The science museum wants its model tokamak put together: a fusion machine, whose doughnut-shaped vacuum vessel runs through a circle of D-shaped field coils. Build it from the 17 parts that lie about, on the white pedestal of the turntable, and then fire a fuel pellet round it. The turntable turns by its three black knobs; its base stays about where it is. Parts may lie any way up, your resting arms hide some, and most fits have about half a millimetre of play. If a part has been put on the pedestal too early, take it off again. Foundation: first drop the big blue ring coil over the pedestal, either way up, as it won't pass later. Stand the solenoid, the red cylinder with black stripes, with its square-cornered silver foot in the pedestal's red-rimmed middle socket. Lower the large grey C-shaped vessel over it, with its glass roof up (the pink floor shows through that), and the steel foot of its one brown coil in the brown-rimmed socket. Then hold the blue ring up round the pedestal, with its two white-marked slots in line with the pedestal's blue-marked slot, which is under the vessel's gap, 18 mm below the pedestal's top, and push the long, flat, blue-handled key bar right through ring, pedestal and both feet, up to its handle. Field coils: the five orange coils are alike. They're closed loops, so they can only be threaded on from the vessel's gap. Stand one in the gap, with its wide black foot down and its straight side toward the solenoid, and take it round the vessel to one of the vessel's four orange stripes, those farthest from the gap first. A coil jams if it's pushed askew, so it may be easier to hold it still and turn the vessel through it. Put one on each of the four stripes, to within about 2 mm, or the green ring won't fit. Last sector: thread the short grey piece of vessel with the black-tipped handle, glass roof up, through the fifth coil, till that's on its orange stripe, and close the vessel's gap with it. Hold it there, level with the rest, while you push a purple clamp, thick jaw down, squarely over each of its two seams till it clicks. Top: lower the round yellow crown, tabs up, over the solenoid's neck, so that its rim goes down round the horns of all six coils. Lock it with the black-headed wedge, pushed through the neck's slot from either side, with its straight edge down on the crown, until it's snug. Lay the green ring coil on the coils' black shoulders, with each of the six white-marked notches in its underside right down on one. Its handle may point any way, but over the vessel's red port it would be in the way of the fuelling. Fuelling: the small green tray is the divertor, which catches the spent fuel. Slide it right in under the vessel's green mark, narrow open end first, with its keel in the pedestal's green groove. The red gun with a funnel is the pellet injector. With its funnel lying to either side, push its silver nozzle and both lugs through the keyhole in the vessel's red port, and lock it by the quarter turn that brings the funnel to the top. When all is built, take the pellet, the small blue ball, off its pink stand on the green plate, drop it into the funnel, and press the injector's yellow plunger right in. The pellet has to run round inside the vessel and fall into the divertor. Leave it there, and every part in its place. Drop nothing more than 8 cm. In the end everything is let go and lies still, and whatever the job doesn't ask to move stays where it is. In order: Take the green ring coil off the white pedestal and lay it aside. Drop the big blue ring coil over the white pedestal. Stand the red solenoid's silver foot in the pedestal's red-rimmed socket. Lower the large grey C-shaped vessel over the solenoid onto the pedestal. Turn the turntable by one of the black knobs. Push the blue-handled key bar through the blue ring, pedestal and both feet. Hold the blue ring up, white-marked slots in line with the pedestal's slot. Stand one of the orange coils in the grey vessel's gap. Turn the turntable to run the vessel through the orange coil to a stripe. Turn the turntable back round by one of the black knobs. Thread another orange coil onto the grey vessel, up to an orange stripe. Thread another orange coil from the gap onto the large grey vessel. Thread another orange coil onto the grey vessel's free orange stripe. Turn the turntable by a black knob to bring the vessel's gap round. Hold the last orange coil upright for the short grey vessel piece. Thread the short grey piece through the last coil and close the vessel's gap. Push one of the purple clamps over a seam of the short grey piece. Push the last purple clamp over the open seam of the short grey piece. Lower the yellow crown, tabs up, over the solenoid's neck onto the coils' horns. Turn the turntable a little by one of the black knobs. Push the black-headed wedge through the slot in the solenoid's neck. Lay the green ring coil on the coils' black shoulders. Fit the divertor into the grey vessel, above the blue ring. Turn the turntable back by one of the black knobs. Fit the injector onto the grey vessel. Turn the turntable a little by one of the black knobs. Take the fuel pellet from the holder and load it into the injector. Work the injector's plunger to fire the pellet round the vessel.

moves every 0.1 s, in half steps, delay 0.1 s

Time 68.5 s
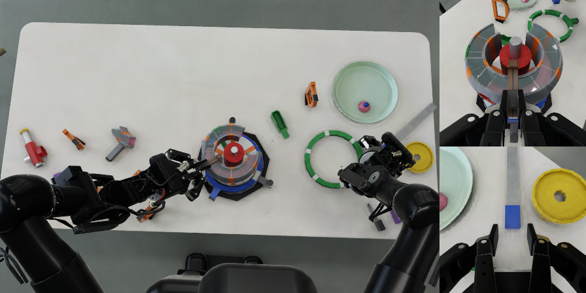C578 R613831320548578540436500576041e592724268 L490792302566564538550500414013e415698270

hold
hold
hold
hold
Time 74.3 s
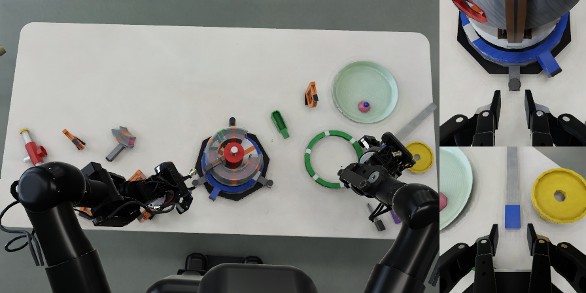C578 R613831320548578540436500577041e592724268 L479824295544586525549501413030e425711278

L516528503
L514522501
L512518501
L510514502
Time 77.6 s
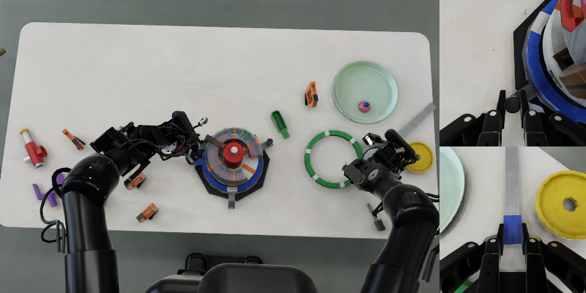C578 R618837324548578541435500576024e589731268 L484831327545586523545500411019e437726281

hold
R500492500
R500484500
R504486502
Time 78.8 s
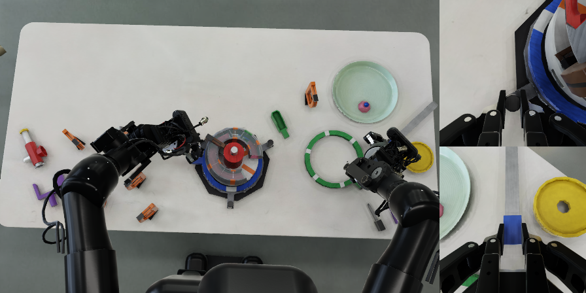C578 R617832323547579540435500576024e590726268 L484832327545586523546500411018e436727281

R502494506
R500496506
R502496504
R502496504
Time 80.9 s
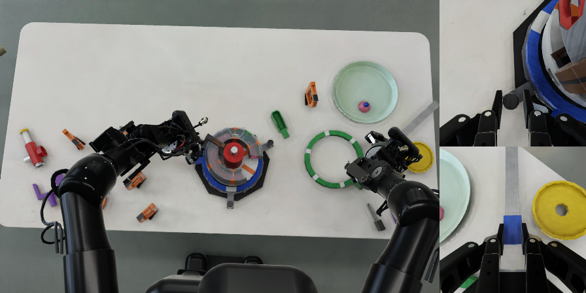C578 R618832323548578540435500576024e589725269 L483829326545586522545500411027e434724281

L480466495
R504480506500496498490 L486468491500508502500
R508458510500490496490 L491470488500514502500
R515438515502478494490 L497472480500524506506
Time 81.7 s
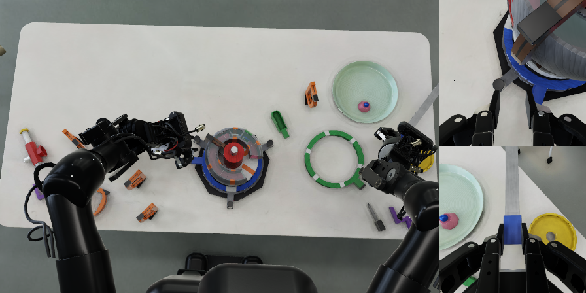C578 R620818327543575551420505560024e593712266 L480820319544589511523500403032e433713280

R504458498498466492490 L487492473499534512500
R498462496498466492490 L483496473499534514500
R488472491498464494490 L489522479499528514500
R485476487498464494490 L499544482499522512500
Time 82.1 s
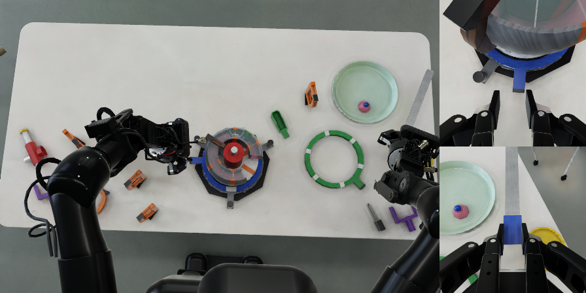C578 R620811327533573559409510539024e595705264 L478819314538592501502500400032e436711281

R479482479498466496490 L501534486498512506500
R473486475498466496490 L500514494
R468492469496464498490
R464494468496464498490
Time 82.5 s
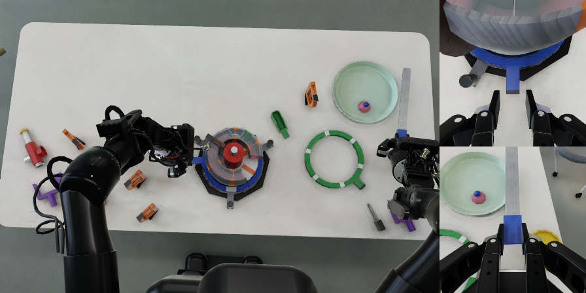C578 R613807322516574565401513509024e597700261 L478824312535594498495500400032e439715281

R462498462496464498490
R456502458496464500490e517490483
R454504452496466502490e523494479
R452504452498466502490
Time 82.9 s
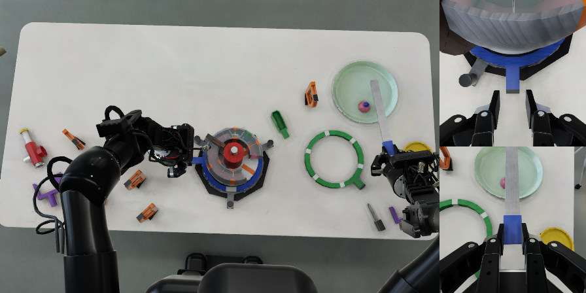C578 R604807313498575566403513482024e599698259 L478824312534594498495499400032e439715281

R451508448496466502490
R451510446496468502490e523500481
R468506464498478502490e529502475
R472506463498482504490
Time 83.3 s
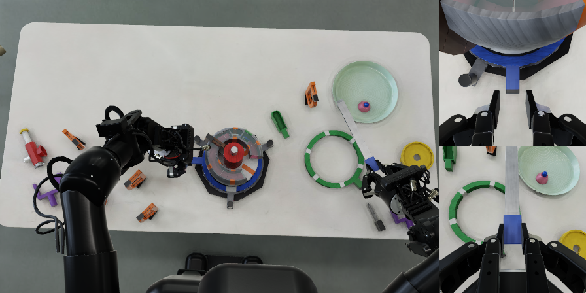C578 R595809304483577562409512461024e601697256 L477824312534594498495499400032e439715281

R462508452496474504490
R466510456496478502490e521504479
R468510456496480502490e529506473
R464506450498478504490
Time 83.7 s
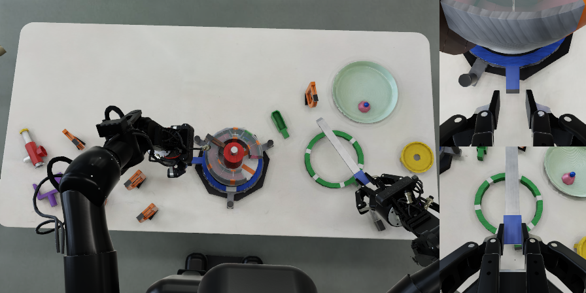C578 R587810294470577556417509444024e605698253 L477824312534594498495499400032e439715281

R468508452498478504490
R470512449496478504490e523510477
R465514444496476502490e529510471
R468508450496480504490 Le490504498
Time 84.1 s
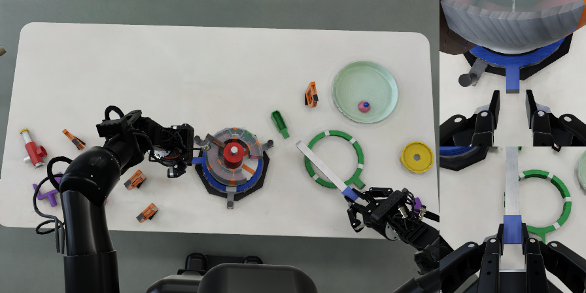C578 R579812283459577548429505430024e609700249 L477824312534594498495499400032e439715281

R466512450496480504490 Le490504498
R465518446496478504490e521520481
R467520446494478504490e527522473
R482510469498490504490
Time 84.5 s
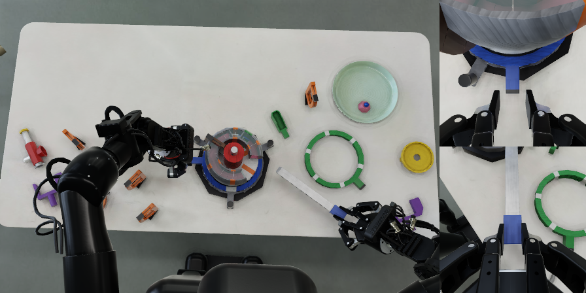C578 R572815272449577538441501419024e612703247 L478824312534594498495499400032e438715281

R485520489
R484528501500498502490
R482528499e512532493
R486524499e517528483
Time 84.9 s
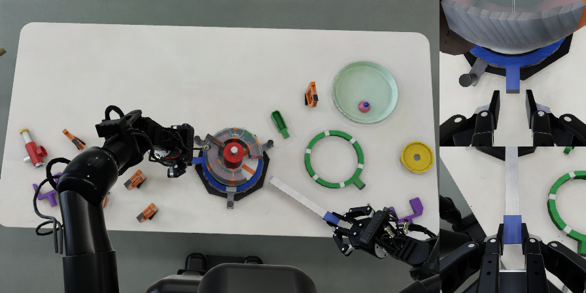C578 R569819271447577537444500417024e613708246 L478824312534594498495500400032e438715281

R492518500498500500490
R494518500
R492516500
R490514500e510518490
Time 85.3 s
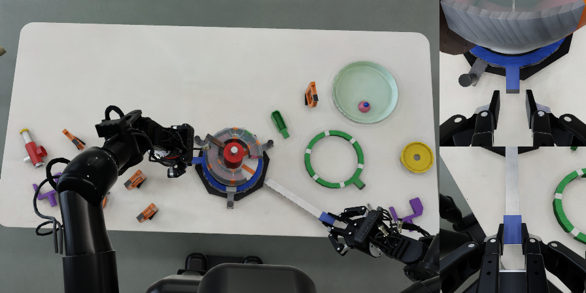C578 R568822271447577536444500417024e615711245 L478824312534594498495499400032e438715281

R490514500500498502490e511520485
R496512500
R500508500
hold
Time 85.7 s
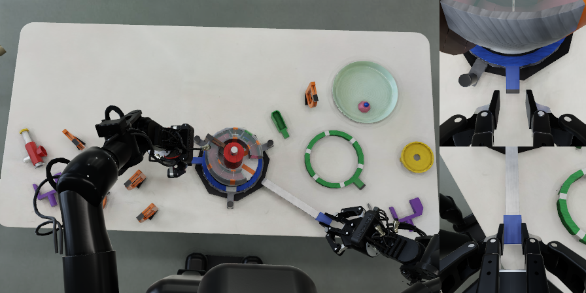C578 R566824271446576536444499417024e616714244 L477824312534594498495499400032e438716281

hold
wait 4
L506514500
L512528499
L514532497
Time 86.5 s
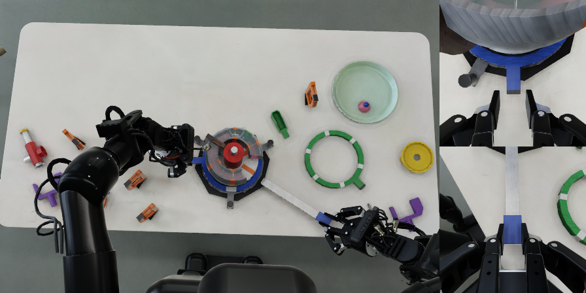C578 R566824271446576535444499417024e616714245 L478826312534594498495500400032e438717281

L514530497
L512522499
L510518500
L506510500
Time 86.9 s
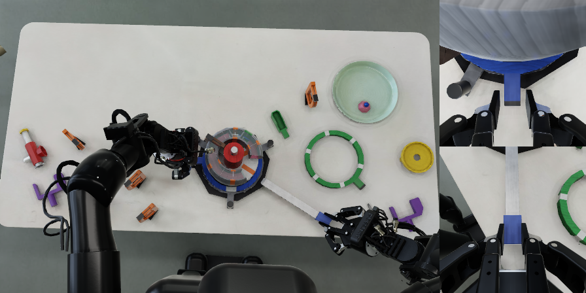C578 R566824271446576535444499417024e616714245 L480831312534594498495499400032e440722282

L504504500
L504500502500500498467
L504498500500500498467
L504498500500500500480
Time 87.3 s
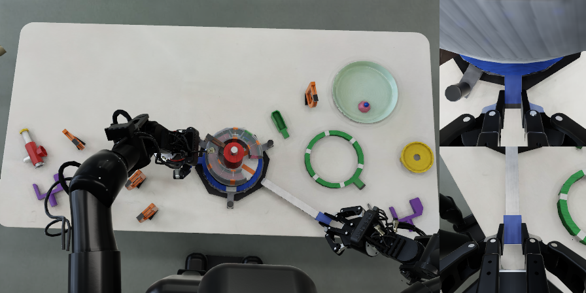C578 R566824271446576535444499417024e616714245 L480832312534594497495499400018e441723282

L504498500500500500483
L502498500502500500483
L500500502502500500483
L500498494500492498490
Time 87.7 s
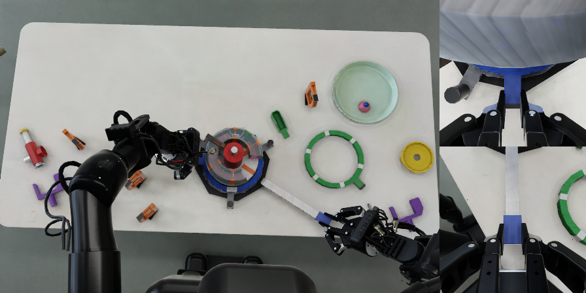C578 R566824271446576535444499417024e616714245 L480832312534594498495500400018e440722282

L501498488500486498490
L501498478500478496490
L503496472500470496490
L502498466500466498490
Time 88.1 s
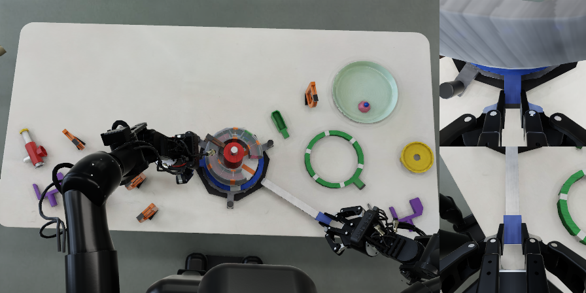C578 R566824271446576535444499417024e616714245 L481832308536593504511500401018e437720281

L504498468500468500490e464492494
L506498466500468500490e468498494
L508498466498468498490
L508500462498468500490
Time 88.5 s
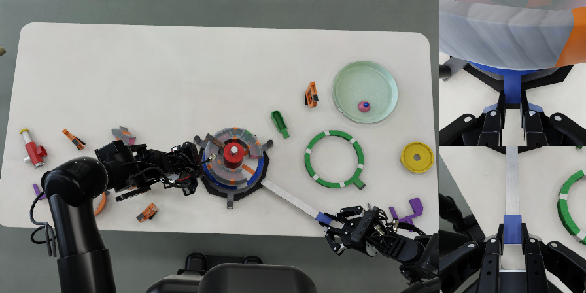C578 R566824271446576535444499417024e616714245 L483832302535593513535500406018e431719280

L510500465500468500490
L514502463498470500490
L516502467498468500490
L520500467498468500490
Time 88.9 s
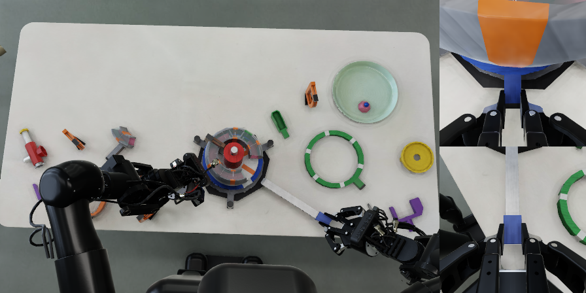C578 R566824271446576535444499417024e616714245 L484832298531593520554500416018e430720280

L522500465498470500490
L515500477500484500490
L513502479500486500490
L513502483500480500490
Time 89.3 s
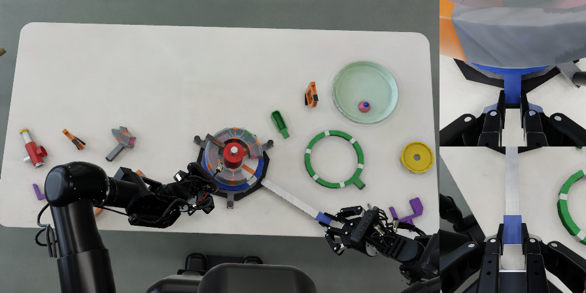C578 R566824271446576535444499417024e616714245 L488832293526593527570501429018e432723280

L517502477498482498490e532500506
L509500486498490500490e534488506
L508498492500494502490
L510498492502490500490
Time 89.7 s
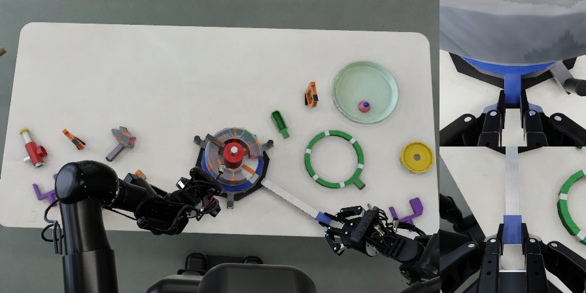C578 R566824271446576535444499417024e616714245 L490832291524593528577500436018e436724281

L511500485500486500490
L511502483498486500490e542490504
L511500487500490500490e548480506
L506496496
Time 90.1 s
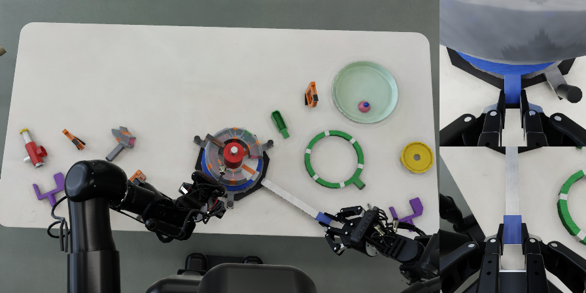C578 R566824271446576535444499417024e616714245 L492832289521593530583499444018e440724282

L502498496
hold
hold
hold
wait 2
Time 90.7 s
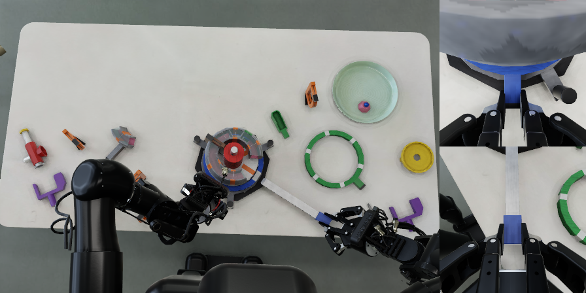C578 R566824271446576535444499417024e616715244 L493832288521593531583500444018e444722282

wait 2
R498500500
L500498500
R498500502 L500496500e520480501
R498502502502500502490e511508483 L498490498e524472501
Re511508479 L500486498
R504502500 L500486498498502500490
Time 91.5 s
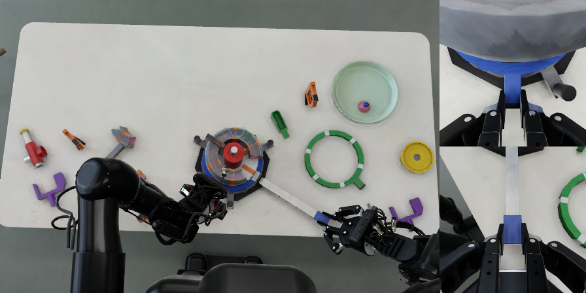C578 R565825272445575536444499417024e616715244 L492830288521593531583500444018e446718282

L500486500496500502490
L502484500e516472497
L502488500498500500490e518474497
R500500502 L502488502498502502490
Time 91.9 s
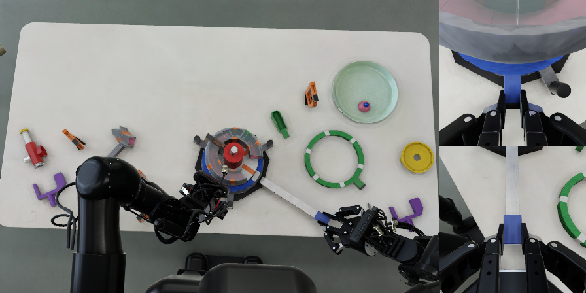C578 R565825272445575536444499417024e617716242 L492828288520594529583499445018e447715282

Re507506486 L500486502
Re509506484 L502488502
L500496500
hold
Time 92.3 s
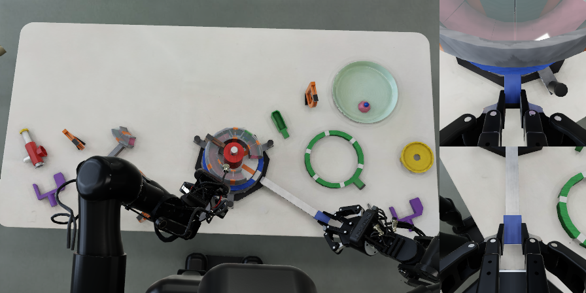C578 R566825272445576536444499417024e618716241 L492826288519594528583500444018e448712281

Le506494500
Le506494500
hold
hold
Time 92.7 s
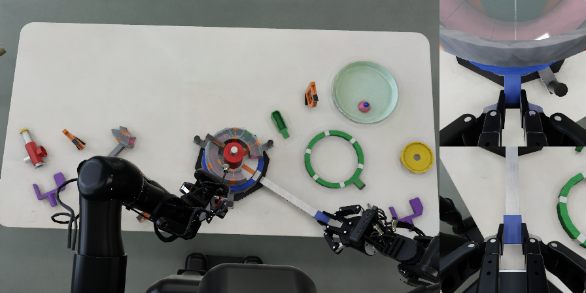C578 R565825272445575536444499417024e618716241 L492826288519594528583500444018e449712281

hold
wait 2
R498500500 L500498500
R496500502502500502490 L498496500502500498490
R496500502
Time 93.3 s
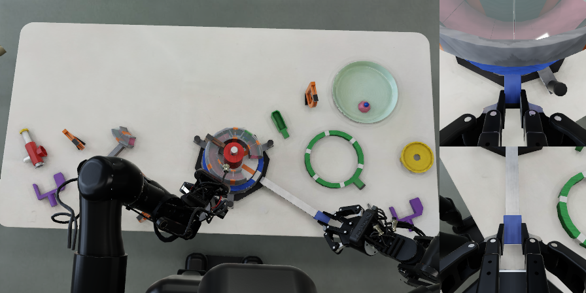C578 R565825272445575536444500417024e618716240 L492826288519594528583500444018e449712281

hold
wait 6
R498500502
R496500502
R490500504
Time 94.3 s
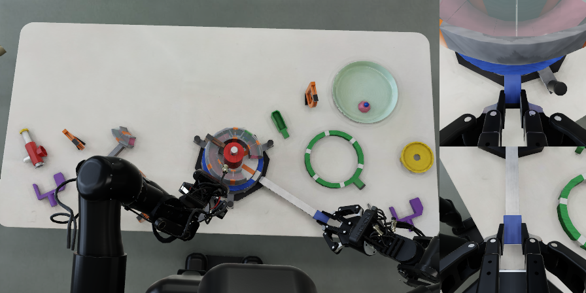C578 R565825272445575537444500417024e618717241 L492825288520594529583499444018e448712281

R484500509
R486498509
R488498509
R486500509
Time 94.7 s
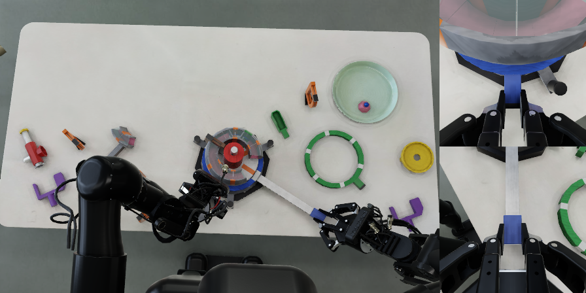C578 R562825274445575537444500417024e617717242 L492825288520594529583499444018e448712281

R486500507e502506498
R486500509e502506496
R486500507
R490500504
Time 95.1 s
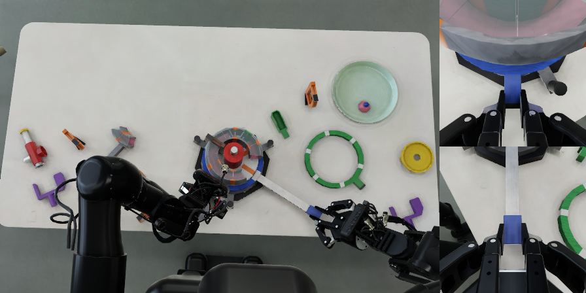C578 R560825276445575537444500417024e617718243 L492825288520594529583499444018e448712281

R488500507
R484500509
R486498509
R486498509
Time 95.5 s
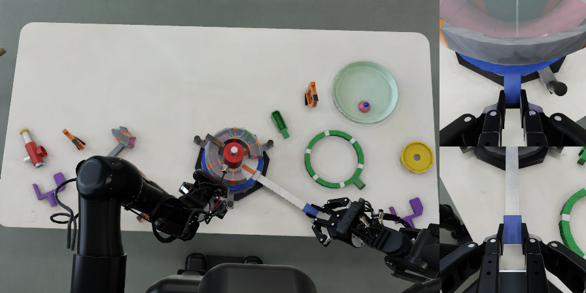C578 R557825277445575537444500417024e616719244 L492825288520594529583499444018e448711281

R484498509
R486498509
R486498509
R485500511
